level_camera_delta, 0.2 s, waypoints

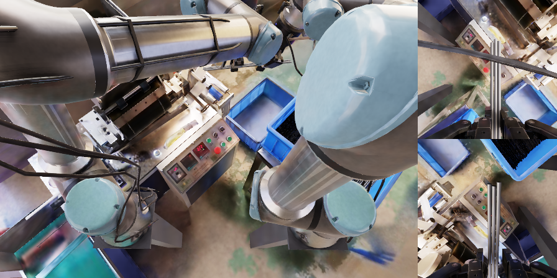R 152 617 556, -36 93 -2, 7 0 -100, 29. L 70 619 549, 0 100 0, -8 0 100, 14. Camera 1191, -1 90 43, 100 2 0

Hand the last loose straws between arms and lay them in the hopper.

R511477500500500500501 L477498498500500500499
